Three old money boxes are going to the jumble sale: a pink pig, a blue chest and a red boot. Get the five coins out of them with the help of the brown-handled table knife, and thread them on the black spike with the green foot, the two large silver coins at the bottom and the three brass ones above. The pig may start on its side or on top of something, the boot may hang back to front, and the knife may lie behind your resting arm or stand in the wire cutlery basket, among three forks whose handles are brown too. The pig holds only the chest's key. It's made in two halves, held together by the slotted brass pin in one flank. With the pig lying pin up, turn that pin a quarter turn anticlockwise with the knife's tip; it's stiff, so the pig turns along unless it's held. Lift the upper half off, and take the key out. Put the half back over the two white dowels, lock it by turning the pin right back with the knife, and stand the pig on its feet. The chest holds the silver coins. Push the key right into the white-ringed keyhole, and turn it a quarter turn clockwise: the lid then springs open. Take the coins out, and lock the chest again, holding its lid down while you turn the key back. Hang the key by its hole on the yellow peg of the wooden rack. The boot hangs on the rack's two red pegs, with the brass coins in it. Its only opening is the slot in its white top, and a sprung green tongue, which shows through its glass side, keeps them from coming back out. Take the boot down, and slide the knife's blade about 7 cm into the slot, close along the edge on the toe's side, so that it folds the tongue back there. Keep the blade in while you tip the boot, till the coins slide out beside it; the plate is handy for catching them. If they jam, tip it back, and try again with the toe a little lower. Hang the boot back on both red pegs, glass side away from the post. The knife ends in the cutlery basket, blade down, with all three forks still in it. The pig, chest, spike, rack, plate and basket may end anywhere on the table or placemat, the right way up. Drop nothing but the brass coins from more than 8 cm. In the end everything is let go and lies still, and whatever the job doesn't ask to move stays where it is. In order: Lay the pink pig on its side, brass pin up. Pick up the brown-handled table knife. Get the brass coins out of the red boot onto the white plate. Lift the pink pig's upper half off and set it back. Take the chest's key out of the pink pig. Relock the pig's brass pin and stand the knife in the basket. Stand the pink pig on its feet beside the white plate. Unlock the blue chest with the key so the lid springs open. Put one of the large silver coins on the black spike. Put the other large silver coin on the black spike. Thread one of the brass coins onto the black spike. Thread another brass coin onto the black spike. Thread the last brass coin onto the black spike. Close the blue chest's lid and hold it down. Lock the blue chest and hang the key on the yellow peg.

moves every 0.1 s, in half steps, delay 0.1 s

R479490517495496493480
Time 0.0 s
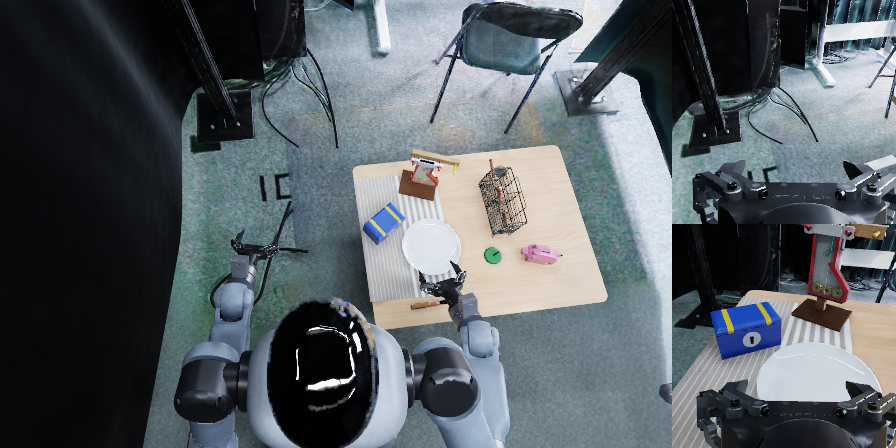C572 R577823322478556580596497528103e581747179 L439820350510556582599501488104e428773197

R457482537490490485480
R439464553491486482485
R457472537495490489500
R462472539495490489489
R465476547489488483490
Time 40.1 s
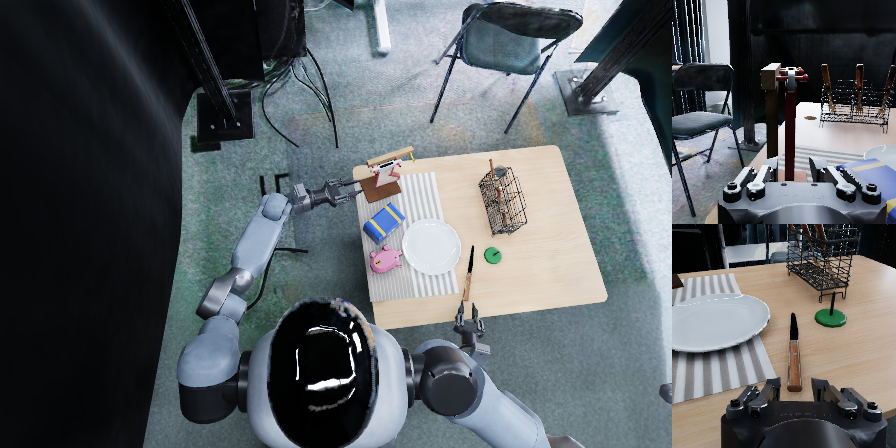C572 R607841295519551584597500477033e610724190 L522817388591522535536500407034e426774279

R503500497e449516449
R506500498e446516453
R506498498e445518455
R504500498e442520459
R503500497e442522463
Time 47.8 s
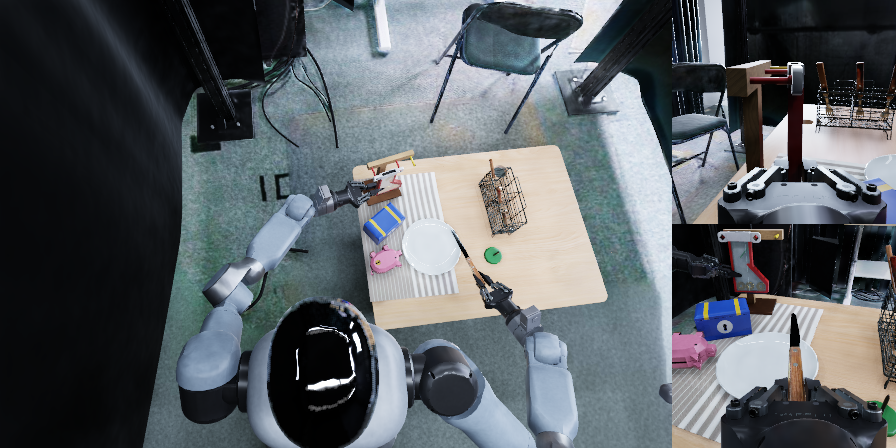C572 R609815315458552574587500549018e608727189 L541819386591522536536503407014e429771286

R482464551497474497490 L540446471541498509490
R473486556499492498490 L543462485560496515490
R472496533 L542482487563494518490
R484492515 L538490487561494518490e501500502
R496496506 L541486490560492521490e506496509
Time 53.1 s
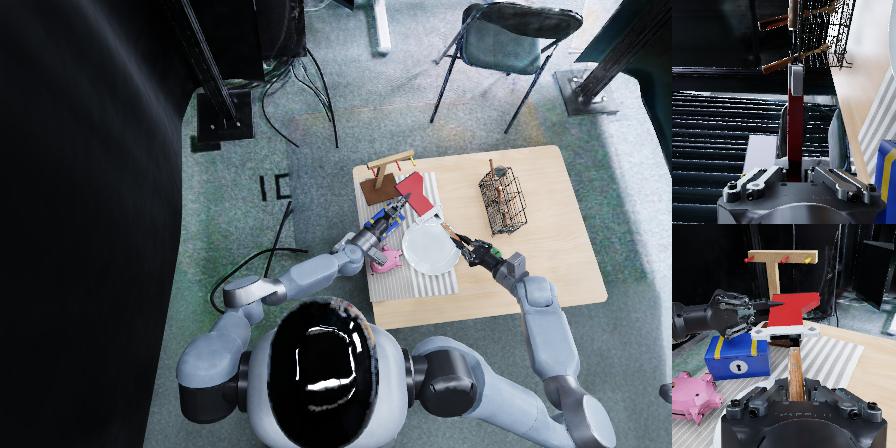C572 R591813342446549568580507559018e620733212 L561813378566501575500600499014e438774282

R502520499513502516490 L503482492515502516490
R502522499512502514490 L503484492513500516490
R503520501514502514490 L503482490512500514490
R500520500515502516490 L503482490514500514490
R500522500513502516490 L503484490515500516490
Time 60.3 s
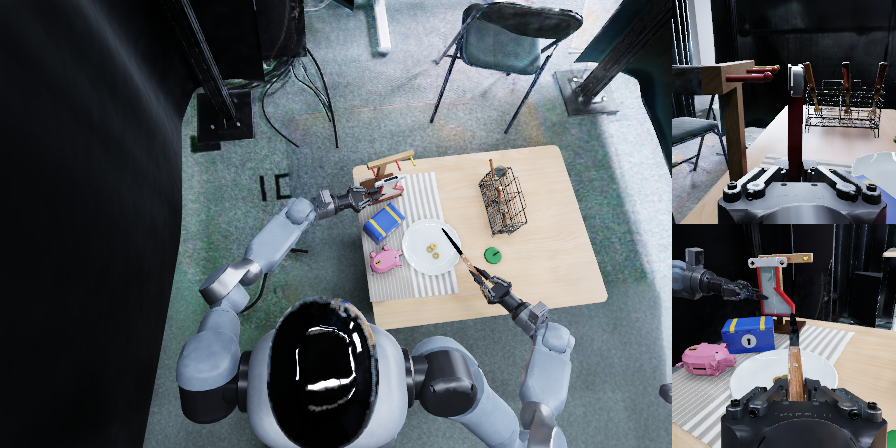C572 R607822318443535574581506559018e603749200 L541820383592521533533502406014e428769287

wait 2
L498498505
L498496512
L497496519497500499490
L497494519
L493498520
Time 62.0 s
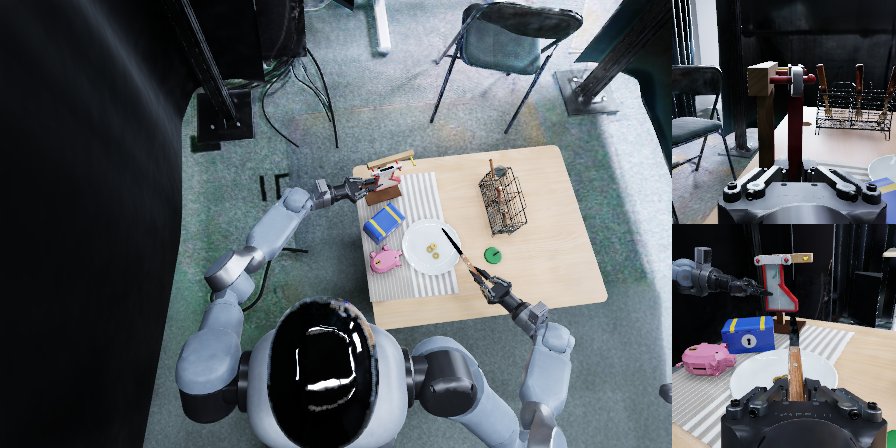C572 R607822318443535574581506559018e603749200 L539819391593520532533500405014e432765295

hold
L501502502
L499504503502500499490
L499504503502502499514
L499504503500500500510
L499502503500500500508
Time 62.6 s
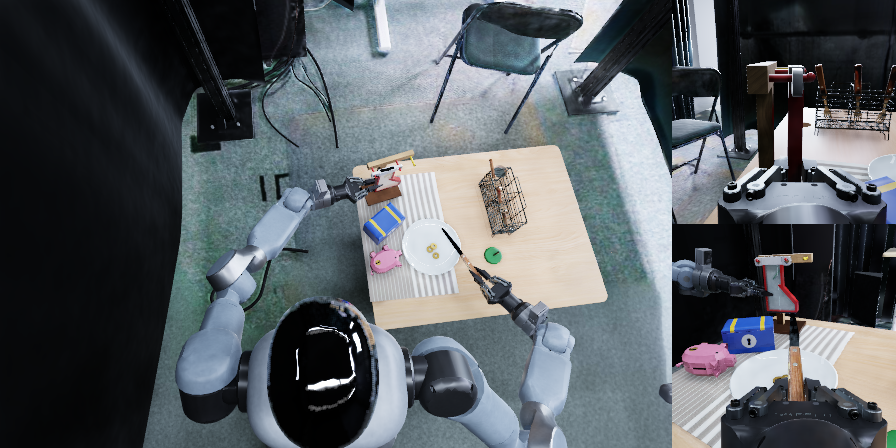C572 R607822318443535574581506559018e603749200 L539819392593519532532501405018e433764295

L497504499
L497506499
hold
hold
hold
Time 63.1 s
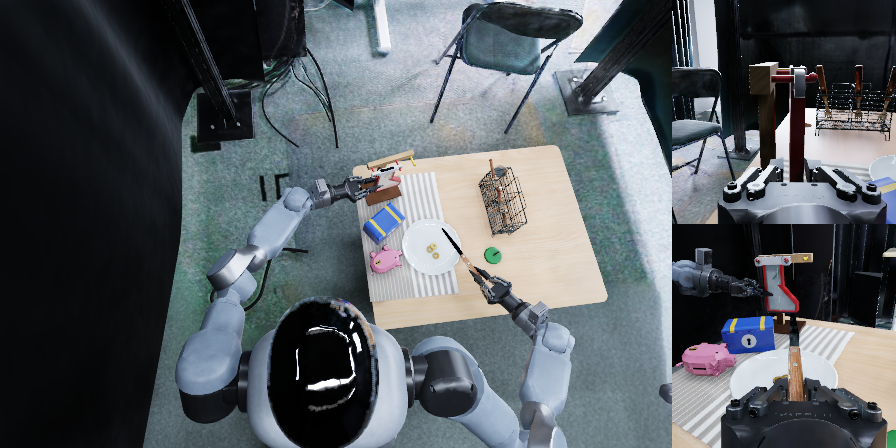C572 R607822318443535574581506559018e603749200 L539819392593519532532501405022e432764295

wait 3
L470494489
L440488479
L436494459497498503516
L460496443496498506516
L494502410494498513532
L507512389492496518524
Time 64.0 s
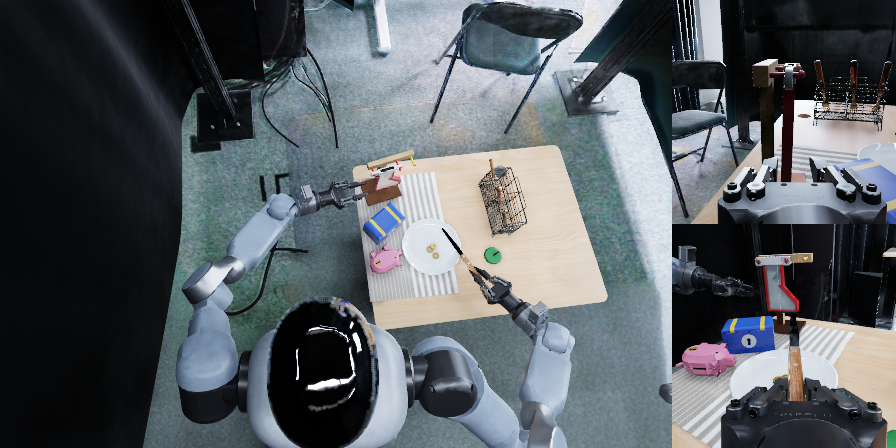C572 R607822318443535574581506559018e603748200 L525820383590527534536500407043e414767284

R451490501504480483490 L520512369490498519536
R400480499509460464490 L520510367490498519525
R379464506515448457490 L517510370491496521535
R384460506516448459490 L516514368491496521524
R399464506518450460490 L516514364491496521516
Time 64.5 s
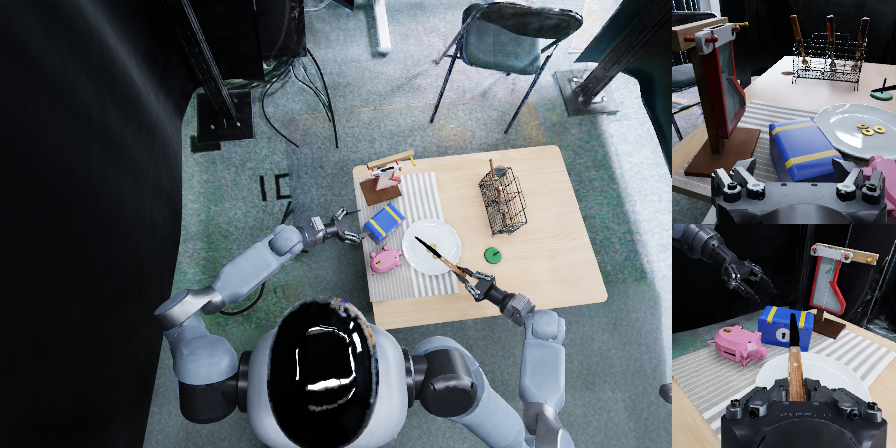C572 R590819318435546560562485577018e606744199 L526826356581546536541499409088e401769269

R407464505520450459490 L513516361489494522506
R419466507522452459490 L514516358487494522500
R421464508523452461490 L512516359487494522500
R428464508525452462490 L510506414494498511500
R431464511527452461490 L511496463
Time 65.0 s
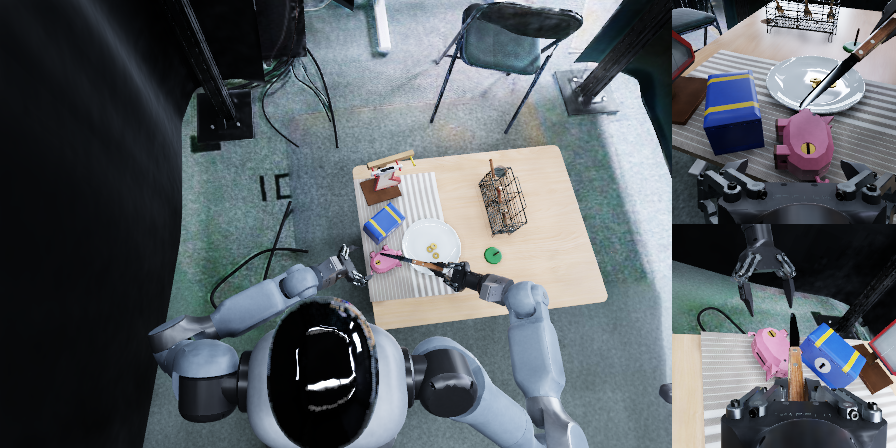C572 R568812319435564540508453588018e611739202 L529832322568565535546499411099e397772255

R435464511528452463490
R438462512529452465490
R442466512529452465490
R442466511529452465490e535476544 Le490490519
R442464511531450466490e540468551 Le490488523
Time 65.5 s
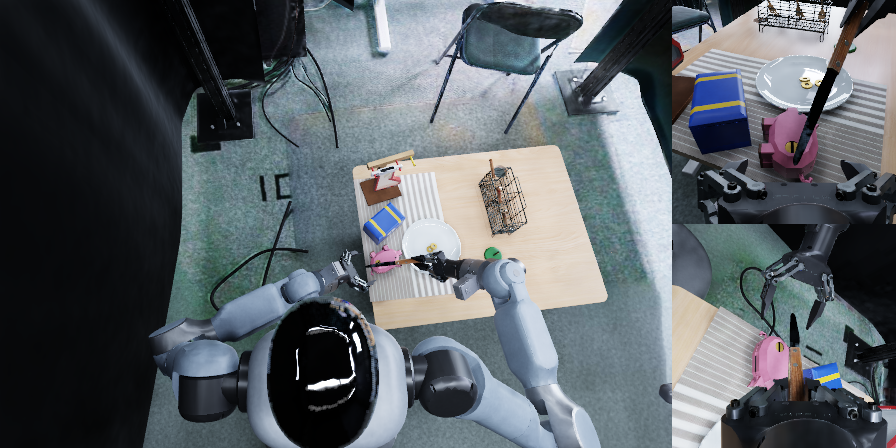C572 R554805321444577532457440567018e617736211 L528831323568565535547499412099e397772254

R440466507531450466490
R443466508530450466490
R445464509530450468490e542452572
R455466512530450468490e545436579
R460470508530450466490 Le494490522
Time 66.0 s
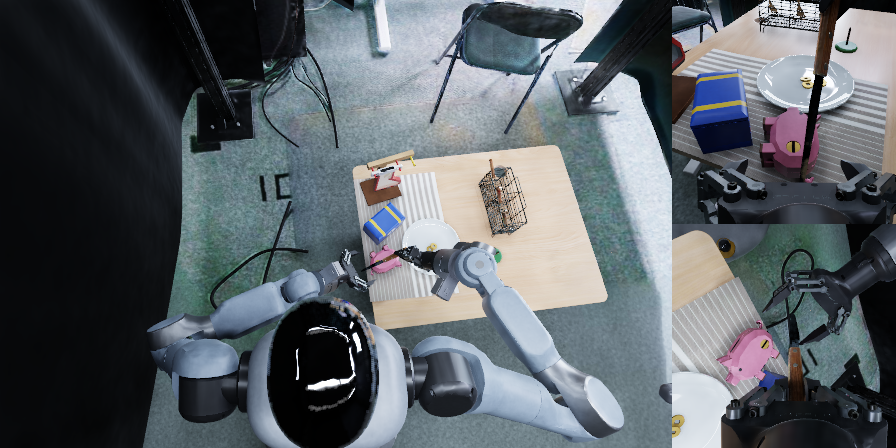C572 R543798323454583531421446528018e625728223 L528831323568565535546500411099e396770257

R470468512530450466490 Le491488525
R475464512530450468490e523446566
R492464516530450468490e521434558
R504466516528448469490
R508496514521460477490 Le494492517
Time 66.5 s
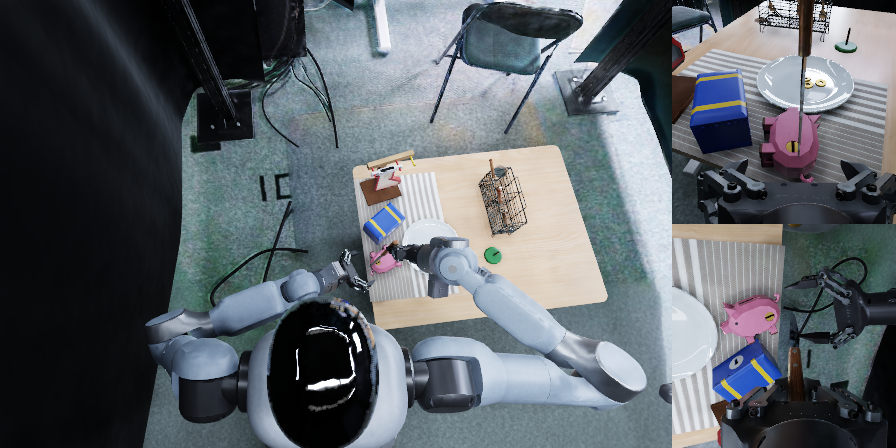C572 R538791326464586536407471477018e631717239 L528831323568565535546500411099e394769260

R508524510515474483490 Le494490522
R503524503505488491490e503490512
R503508501e505478513
R507498506
R503500503
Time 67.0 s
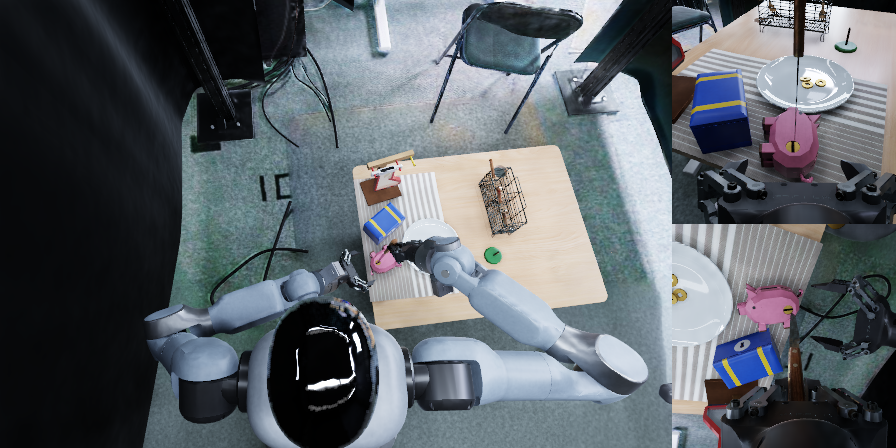C572 R538793328467587537410483460018e631715242 L528831323568565535546500411099e394768262

R503500503
R503500503
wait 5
L516512513
L528524521
L531528522
L522526517
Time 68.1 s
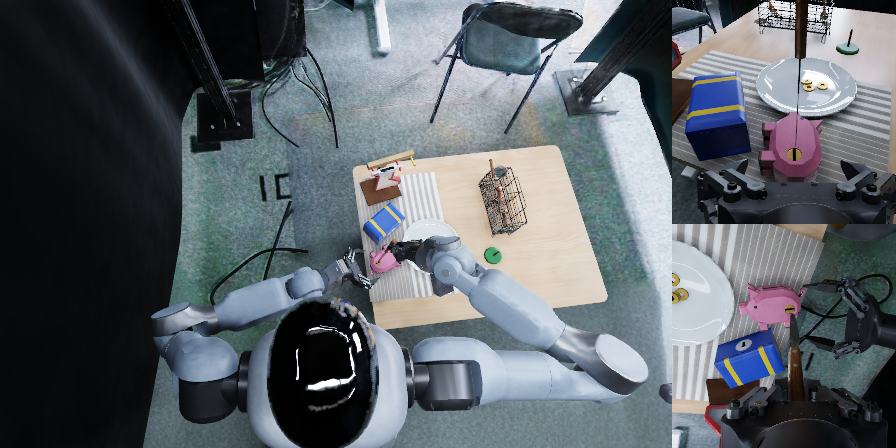C572 R539793328467587537410483460018e631715242 L532833325568564535546499411099e397769264

L518522512
L515518509e513498523
L511516506e508496525
L510512509
L511512506
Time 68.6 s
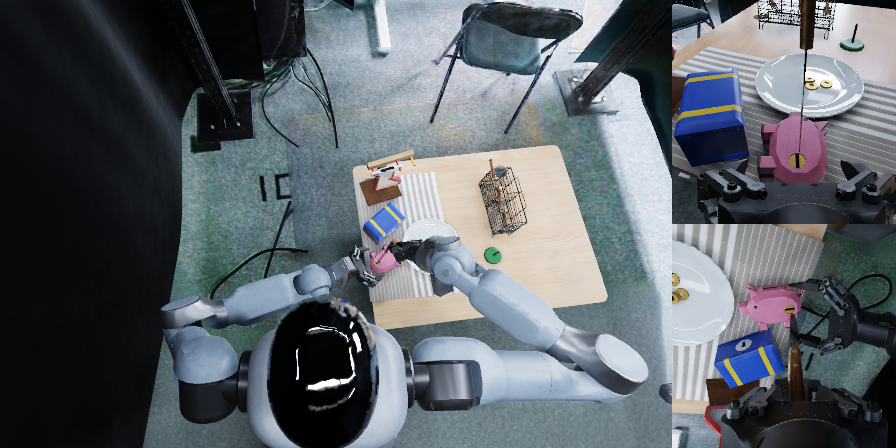C572 R539793328467587537410483460018e631715242 L536837328568564535546500411099e402770268

L509514505
L509512505
L506510504
L505504502500500500460e502494514
L502502499500500500460e499494513
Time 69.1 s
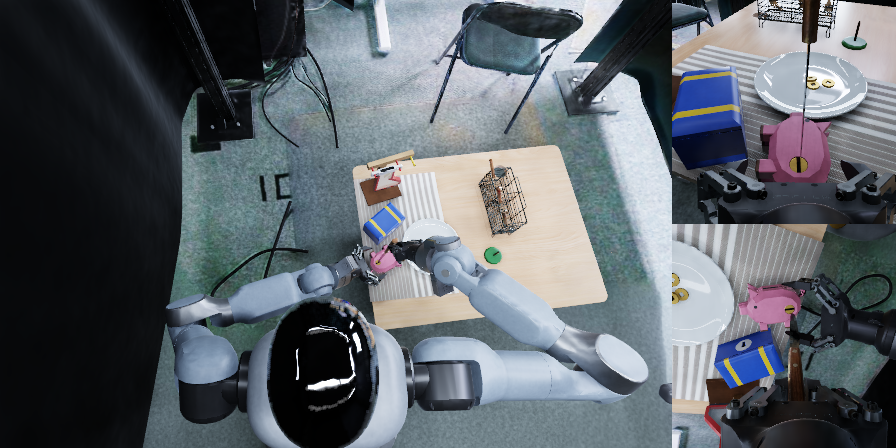C572 R539793328467587537410483460018e631715242 L539840329568564535546499411095e404771270

L498502501500500500460
L498502501500500500460
L498502501500500500460
L498502501500500500460
hold
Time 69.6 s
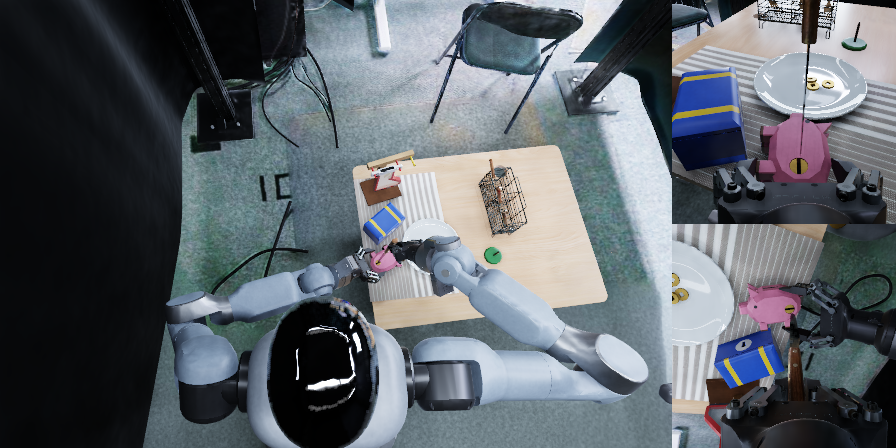C572 R539793328467587537410483460018e632714242 L539840329568564535546499411080e404770271

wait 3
R500506500500498500490
R502512499500496500490
R502516499500494500490e504484509
R502514499e503480514
R503510503
R499510503
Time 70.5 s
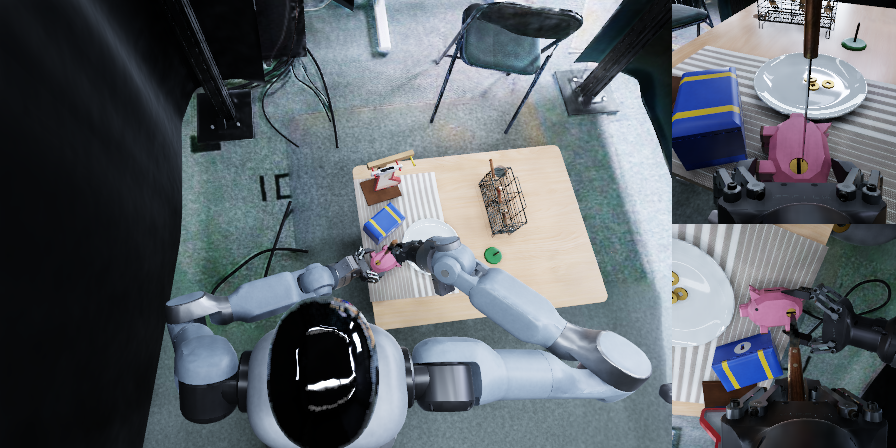C572 R539796328466587536411484456018e632712243 L539840329568564535546499411080e404770271

R498506501
Re501492508
Re501490508
hold
hold
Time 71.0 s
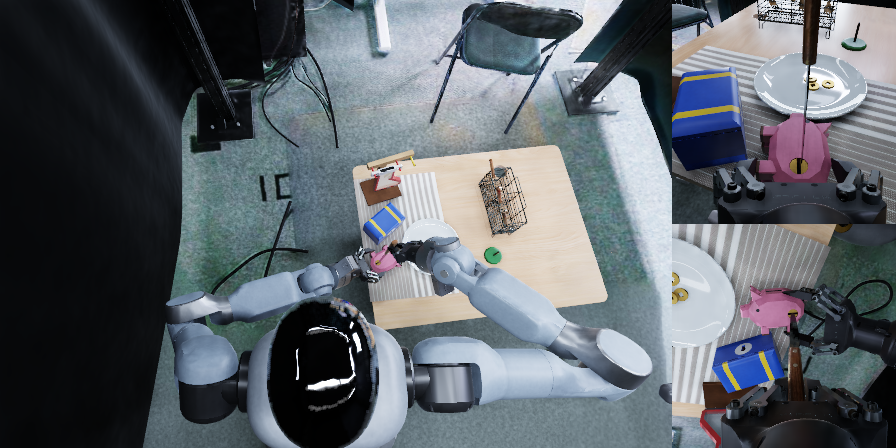C572 R539797328466587536411484456018e632712244 L539840329568564535546499411080e404770271

hold
R498502501
R498504501
R498508501
R500508500
R500510500e502490510
R500510500e503488512
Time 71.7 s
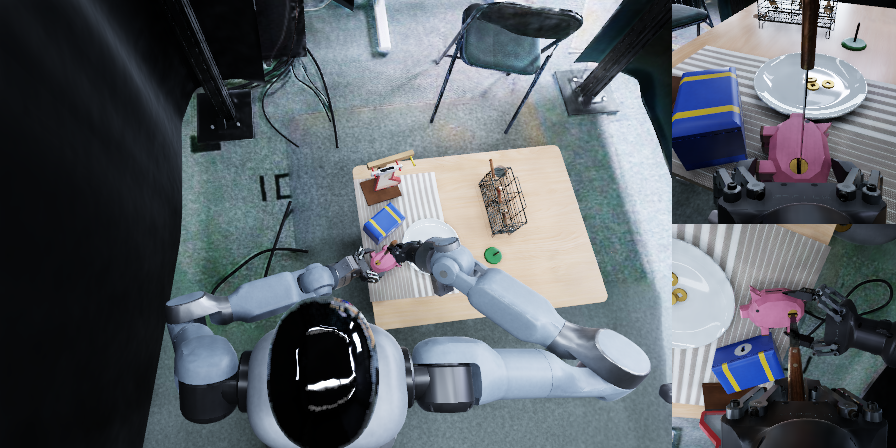C572 R539798328466587536411483457018e632712244 L539840329568564535546499411080e404770271

R503504501
hold
hold
hold
R501504502501496497490
R499508503501494497490
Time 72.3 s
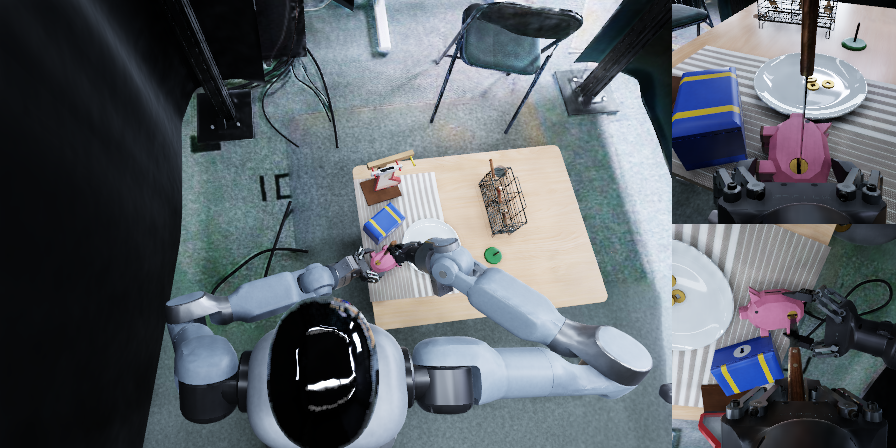C572 R539799328466587536412484456018e632711245 L539840329568564535546499411080e404770271

R494506500500480500490
R490502502502466499490
R496502506501462497490
R495502504501464497490e500482532
R498500505501464497490
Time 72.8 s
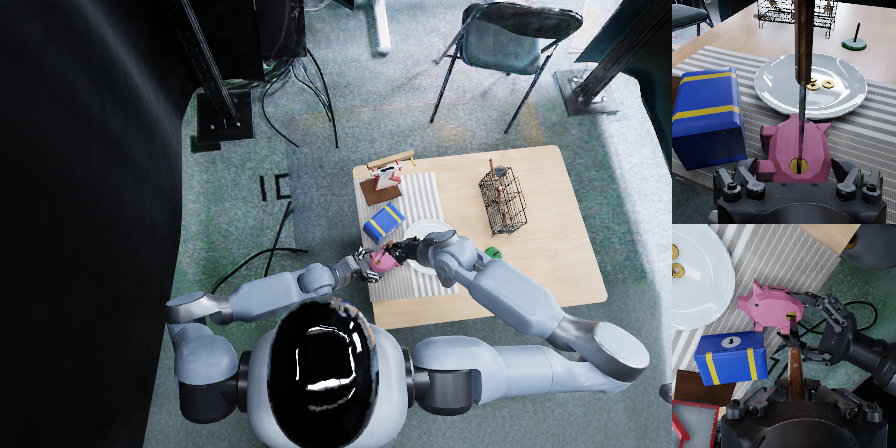C572 R537800328459587528425486435018e632712248 L539840329568564535546499411080e404770271

R497500503503462497490
R495500504503462497490
R494500502503464497490
R494500502501464497490e495506530
R494500502502462499490e494504533
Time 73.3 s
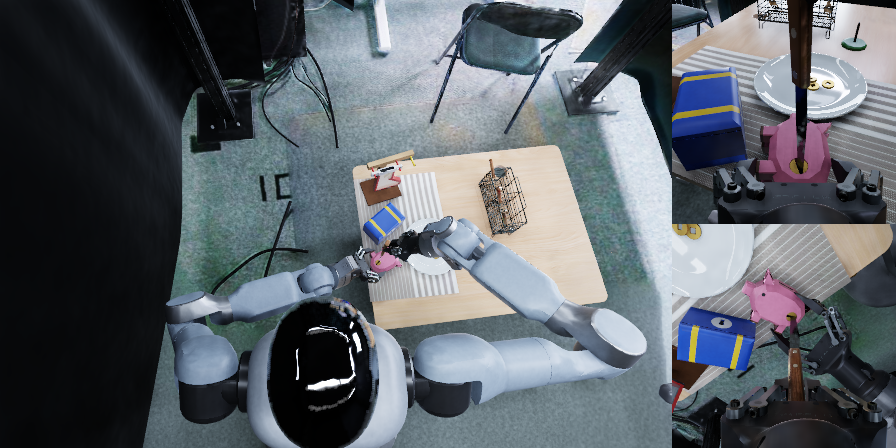C572 R535800328453587515452489413018e631711254 L539840329568564535546499411080e404770271

R496500502502462499490
R496500500502464499490
R495500498504464498490
R495500498504462498490
R495502498503462501490
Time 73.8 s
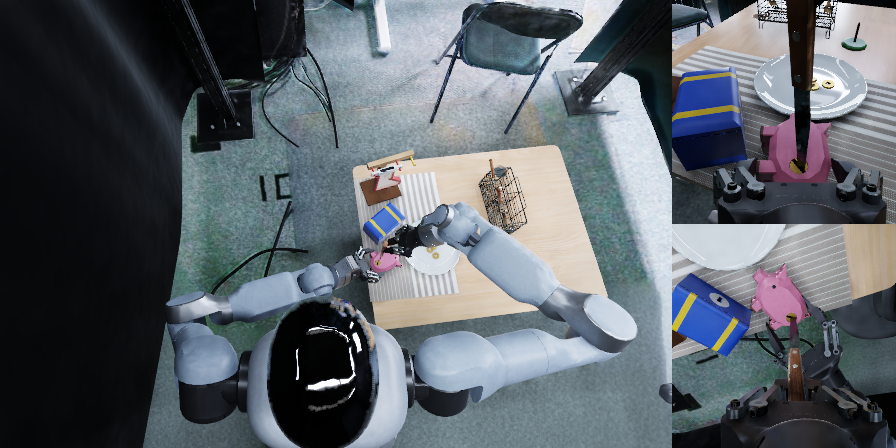C572 R534799326452588499488492401018e629713263 L539840329568564535546499411080e404770271

R497502499503462501490
R497502497503462501490e490498539
R497500497503462501490e489494541
R498500496502462499490
R498500496502462499490
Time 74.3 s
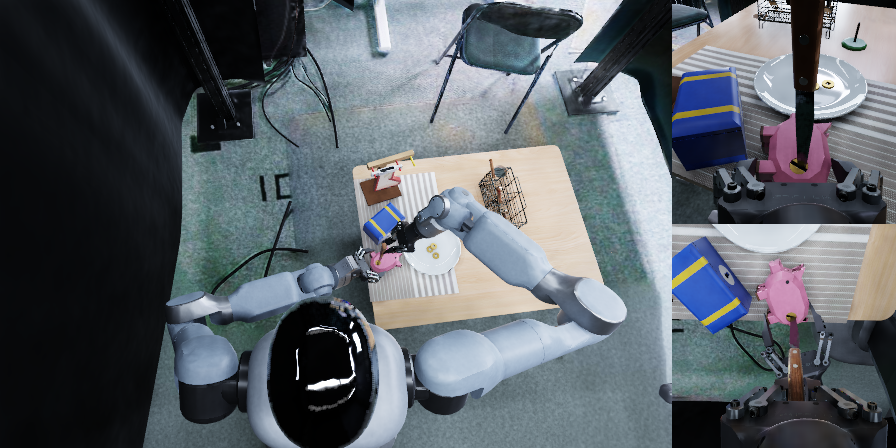C572 R534799325454588486520494402018e627714270 L539840329568564535546499411080e404770271

R500500496503462501490
R502502495503462501490e486486540
R500502496501462502490e484480545
R500502496501460502490
R501500497501460502490
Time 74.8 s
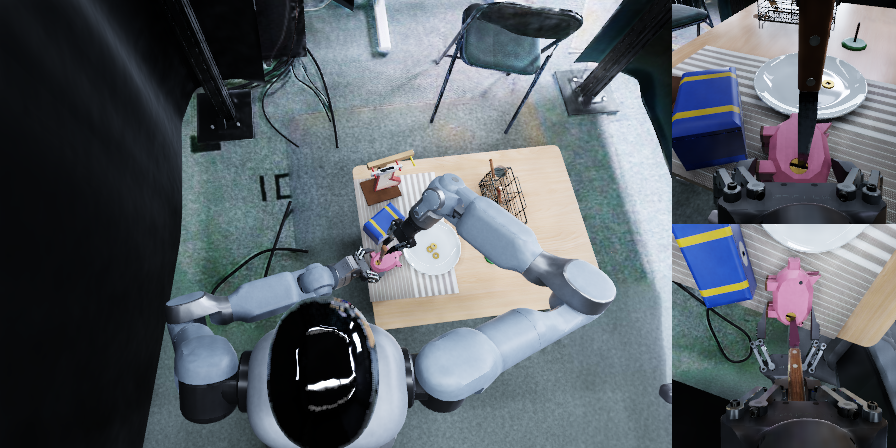C572 R534799324460588473552497415018e623713280 L539840329568564535546499411080e404770271

R501500497500462500490
R499502498500478500490e485484532
R499502498500494500490e495482515
hold
hold
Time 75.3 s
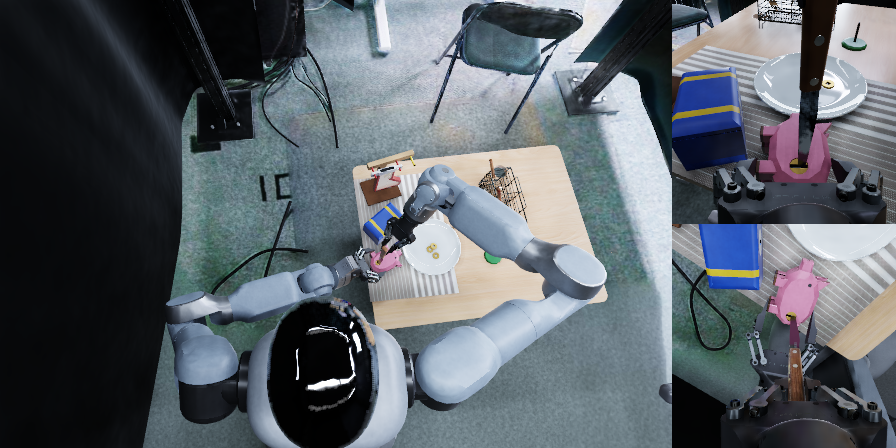C572 R534799324466587466568498427018e620711286 L539840329568564535546499411080e404770271

hold
R499496498499514498490
R499492498499530498490
R500478500500524500490
R500466500500512500490e511462489
R488456503502518495490e509454496
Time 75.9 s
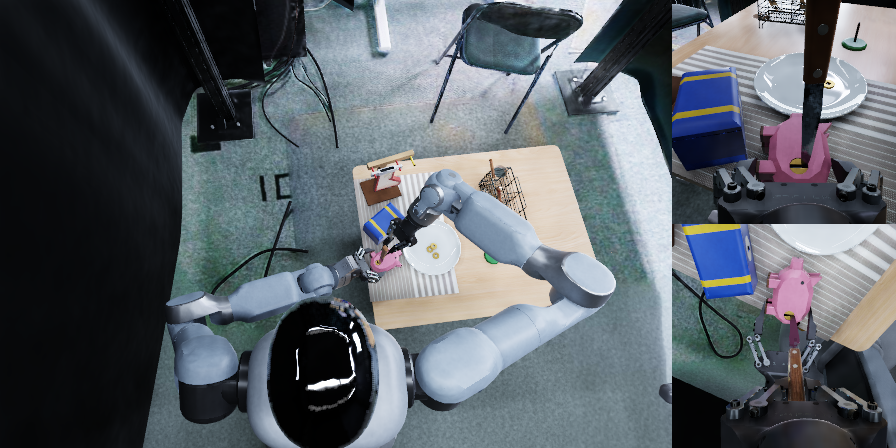C572 R534797324462588470557497418018e622709282 L539840329568564535546499411080e404770271

R482454503504530488490 Le498492516
R485472489515520468490 Le497490519
R495494483522506448490
R543492472522496448490e476396542 L499494498
R602486476521496451490 L499488498
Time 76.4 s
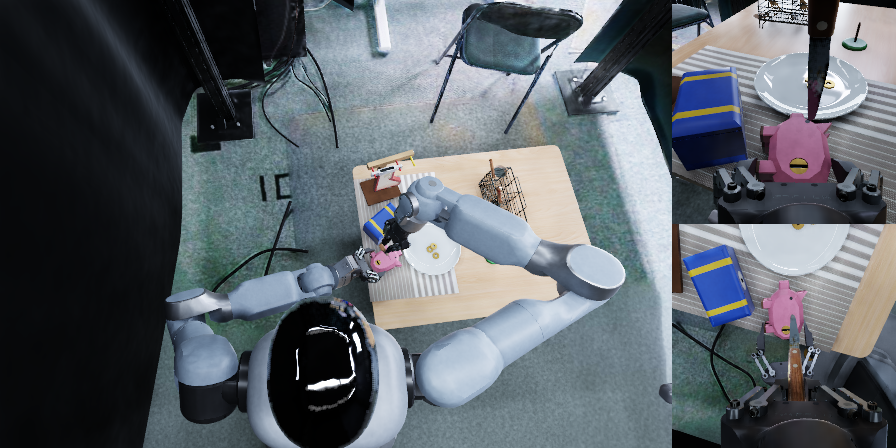C572 R535792323484598486541494409018e621697285 L539840329568564535547499412080e403769273

R639484487522502452490 L502482499
R637488488520500458490e476358477 L506476500
R639492487518500460490 L509460501e492486518
R639492487518500460490 L510444503e489482522
R637496486517500461490e444396499 L496438506
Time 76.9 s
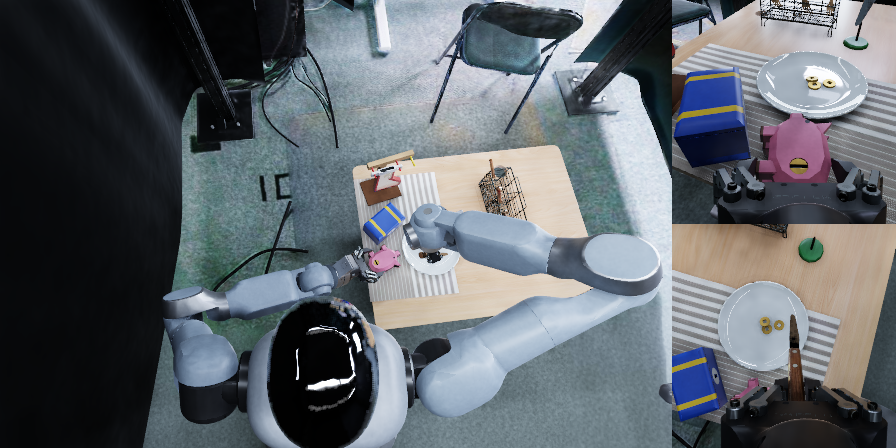C572 R572790319526597506538495407018e613662284 L537835329567566535547500412080e400766274

R639496487517500461490e436410513 L480442508
R641504486515502462490 L454448519
R638514483515502464490 L441450524
R637530486514500464490e298466646 L431456526e435444505
R649538489514498460490e303534664 L433454527e439442503
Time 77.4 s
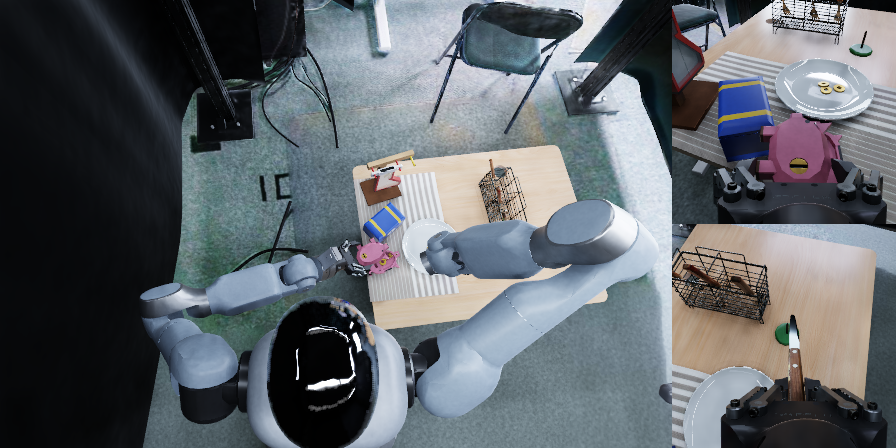C572 R603793317552584518535499406018e592651296 L522827333567566535547499412080e389758274

R650558493514498460490e347612659 L433456525
R640574495513498462490e399666634 L434456523
R611596496510498470490 L466466516
R588608503510498477490 L500476506
R572618508511498478490 L519484494
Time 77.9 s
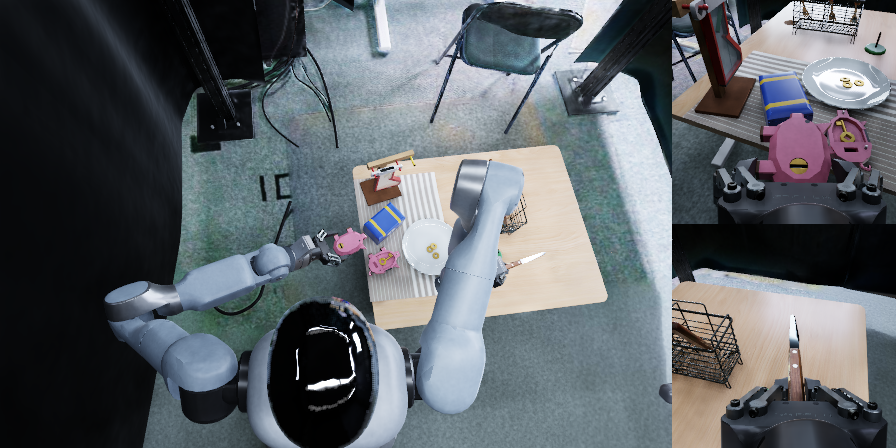C572 R634813315573563527534500406018e567680323 L508822338567566536547500412080e378748273

R560624510509498479490e480690515 L516486496
R550626512508496484490 L514486497e499490513
R547624515509496485490 L514486497e500488515
R528598510506498489490 L511486500
R505574513503498497490 L510488498
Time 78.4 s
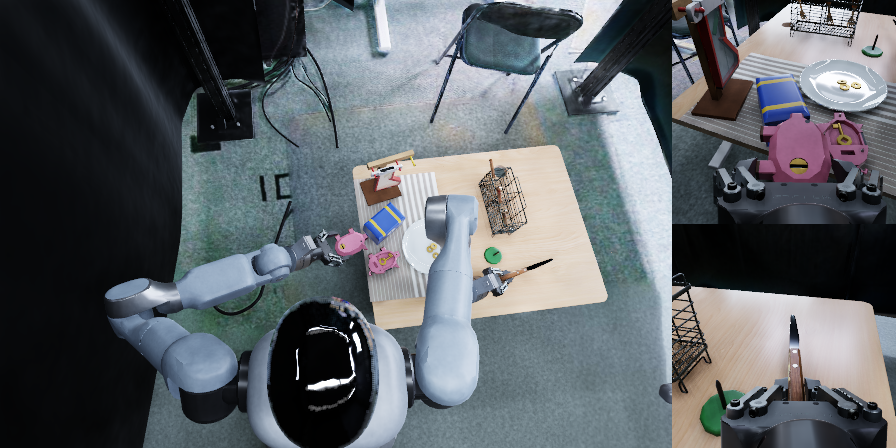C572 R647839315581551530535501406018e564718325 L509822338567565535547499412080e378747275

R494544513 L510488498
R497526508 L510488498
R496514506 L510488498
R495506504 L510488498
R493504505 L508490499
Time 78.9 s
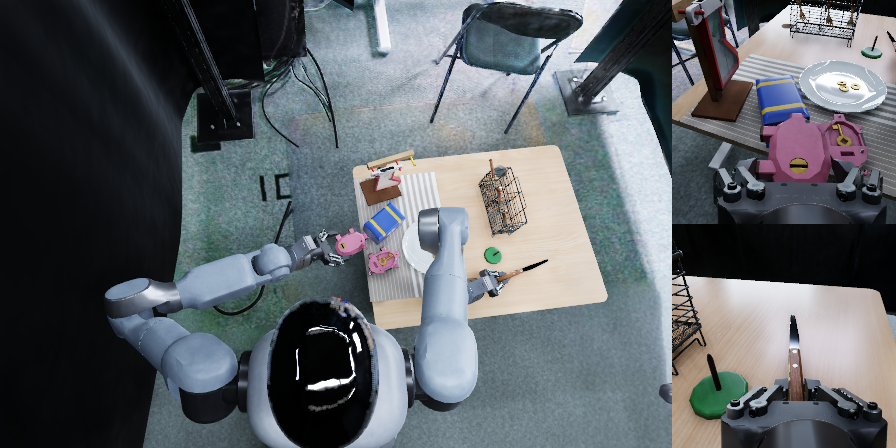C572 R648847317581550531535502406018e562728322 L509821338567565535547499412080e378747275

R494504502 L506494500
R494502502 L504496498
R494502502 L504498498
R494502502
R494502502
R494502502
R496502502
hold
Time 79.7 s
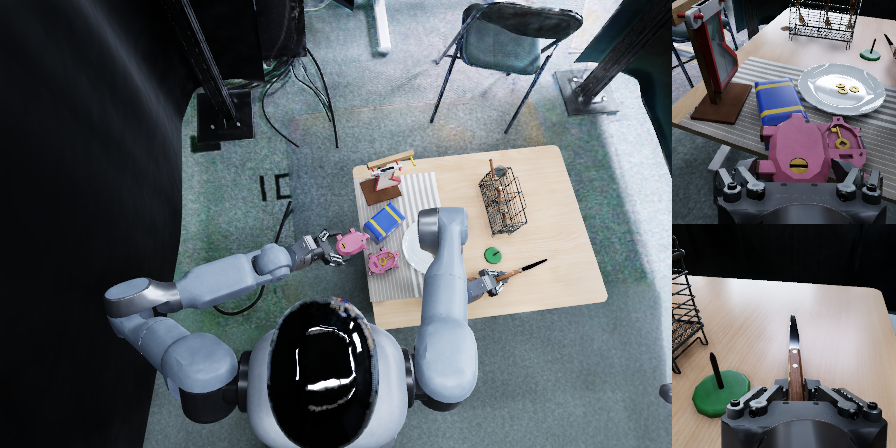C572 R647847317581550532535502406018e562728322 L510820338568564535547499412080e378747275

hold
hold
R498502501500500500514
R498502501500500500513
R500500500500500500511
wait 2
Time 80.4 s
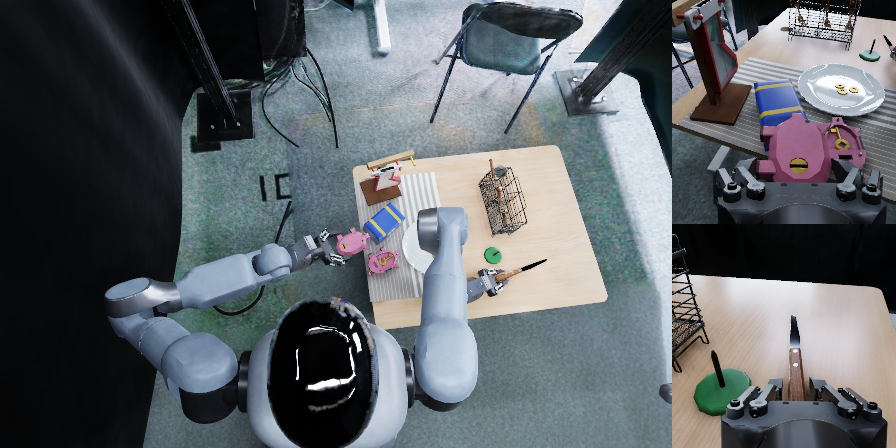C572 R647848317581550532535502406029e561726323 L510820338568564535547499412080e378747275

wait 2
R477466496499500503500
R451434492498498505500
R430448498492498512500
R426480498487498516500
R423494507488498518500e493438514
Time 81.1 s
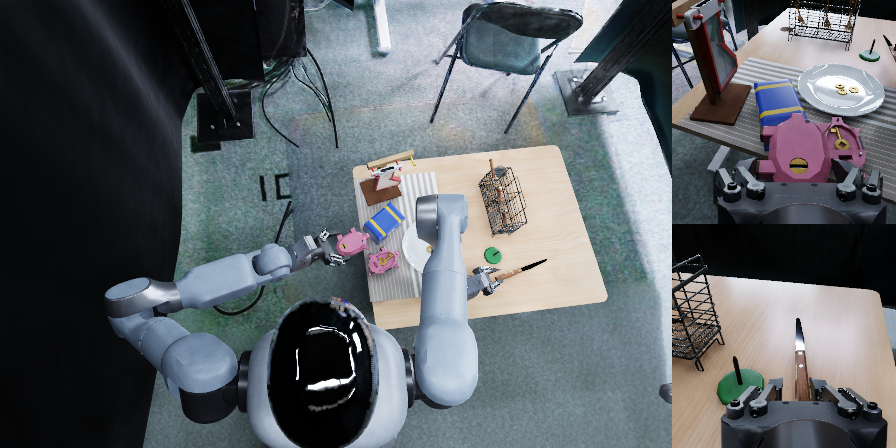C572 R637839317577556530536501407029e558716326 L510820338568564535547499412080e378747275

R425494507490498519500e502438510
R427492506490498519500
R426494504490498517500
R424494509490496517500e499444503
R424494509490496519500e511440500
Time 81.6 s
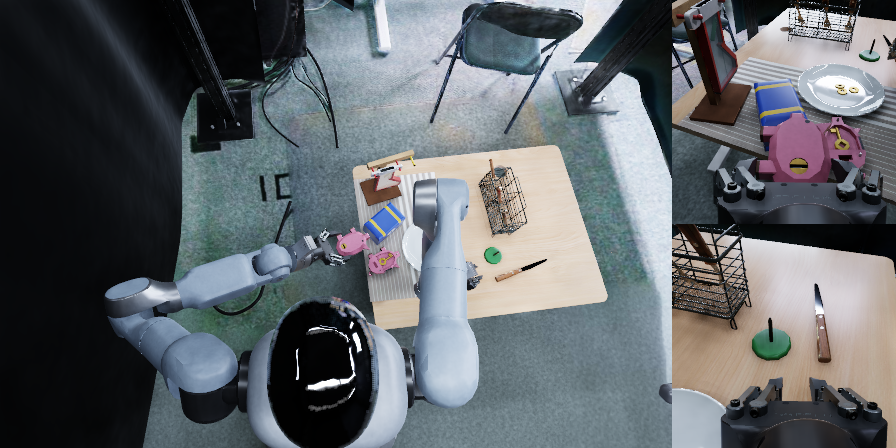C572 R618838319566570526539498408029e554701329 L510820338568564535547499412080e378747275

R429492507490500519500
R425494507490498519500
R425494511490496519500e507450495
R426494508490496519500e521452494
R426494508492498518500
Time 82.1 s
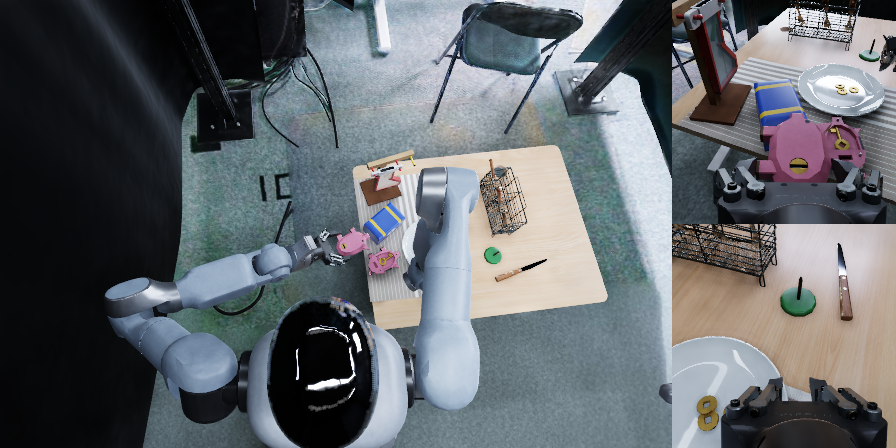C572 R598837321551583520542496409029e555687328 L510820338568564535547499412080e378747275

R423494507490496519500
R424494509490496519500e520460490
R427492512492496518505e534464488
R427494510492498518505
R424494509490496519500
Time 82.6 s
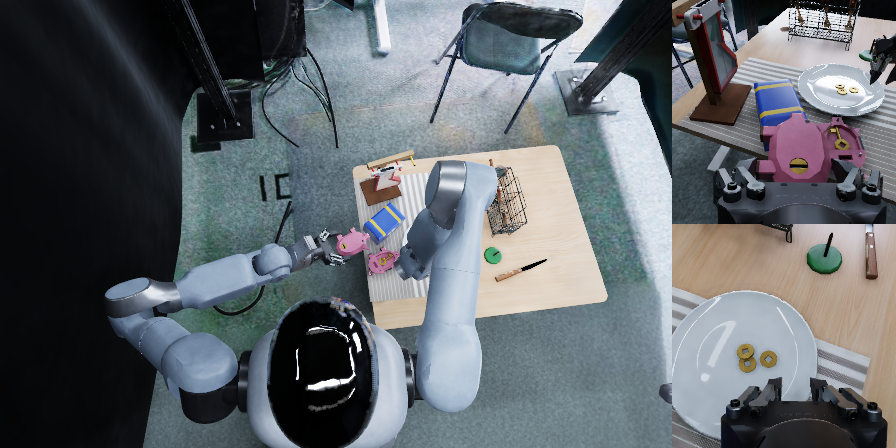C572 R581836322538591514545495411031e559678326 L510820338568564535547499412080e378747275

R425492513493496520500e526474489
R426492515493496520500e539480489
R427494512493498520500
R424494516493496520500
R426494515492496518500
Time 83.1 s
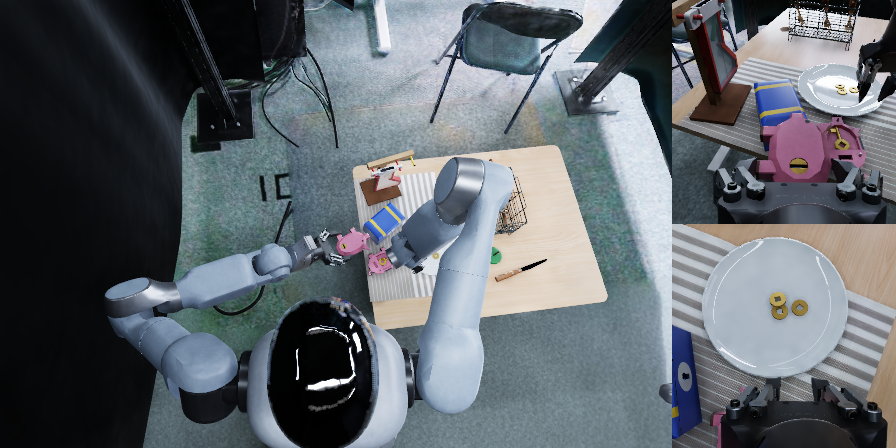C572 R561835324521598507549496413033e563673324 L510820338568564535547499412080e378747275

R433494516494496517500e536500492
R456496514498496512500e544506491
R465498510497500510500
R463498504497498508500
R465498510497498510500
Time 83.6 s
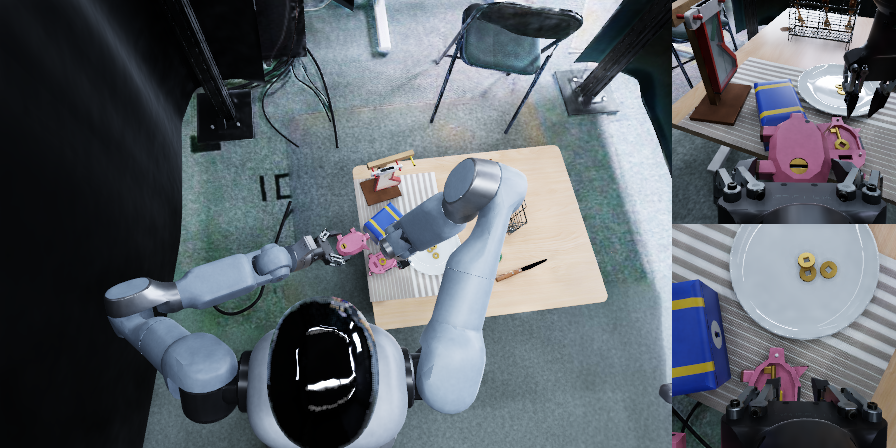C572 R548834326509600503552498414033e568672323 L510820338568564535547499412080e378747275

R473498507499498507500e522508495
R480498508500500504500e526510496
R482500503498500505500
R484500504
R485500506500500504500
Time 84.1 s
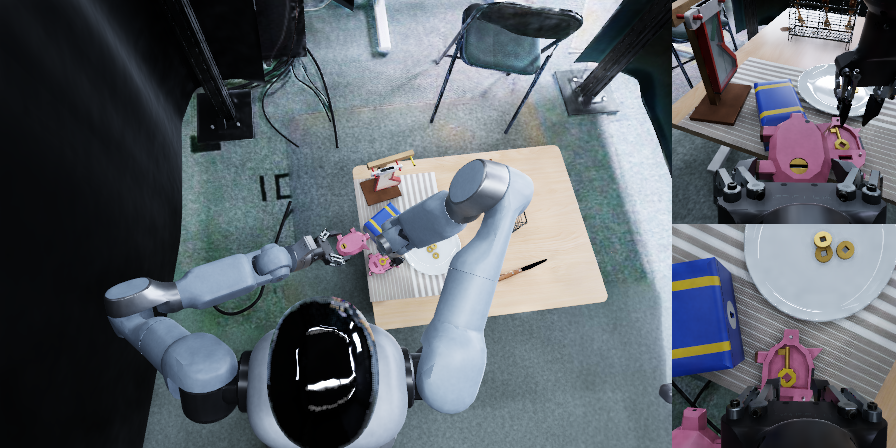C572 R542833326503600501553499415033e571673322 L510820338568564535547499412080e378747275

R484500504
R486498503499500503500
R493500503e514506497
R497500503e514506497
hold
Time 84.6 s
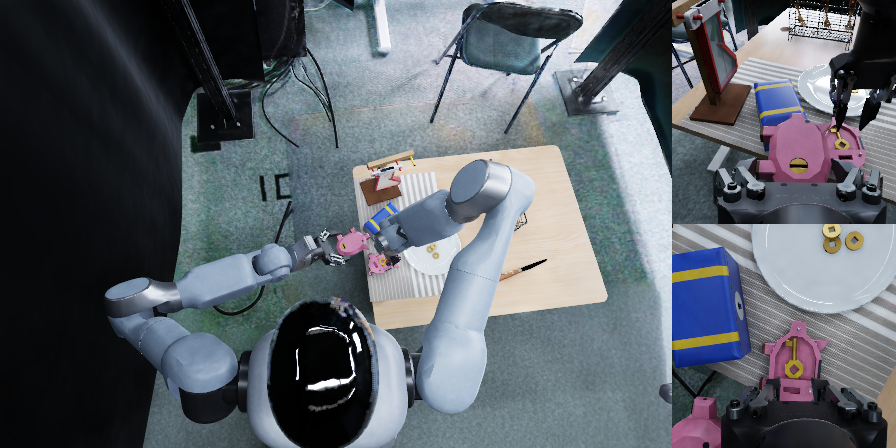C572 R539833327501600500553499415033e572674322 L510820338568564535547499412080e378747275

hold
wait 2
R501520502499502503500
R502534504
R503538501499504503500
R502530504
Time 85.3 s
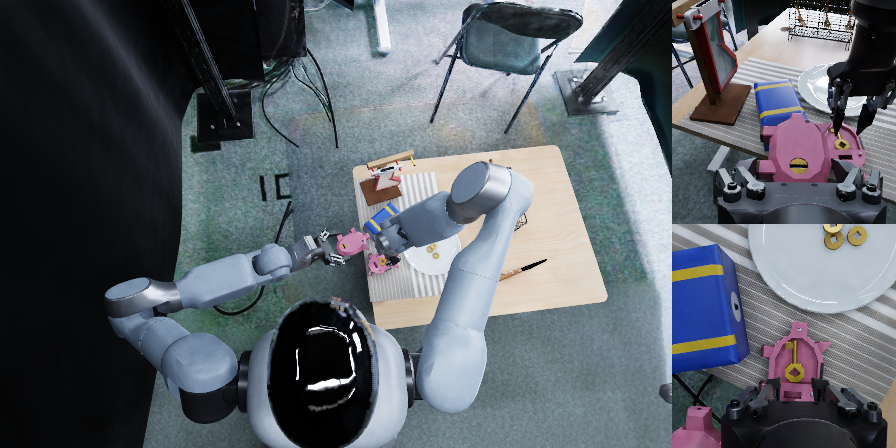C572 R539837327500600499552500415033e573678323 L510820338568564535547499412080e378747275

R501524502
R499516503498502501500
R496512502
R496512502e507516501
R497516499e509518501
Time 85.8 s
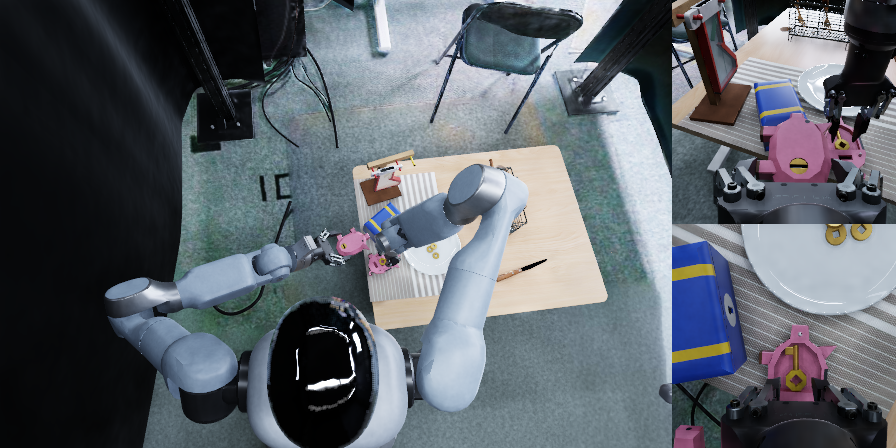C572 R539842328499600499551499414033e573683324 L510820338568564535547499412080e378747275

R499516498
R500514500
R499506503501500502478
R499502503501500502478
R502502499500500500484
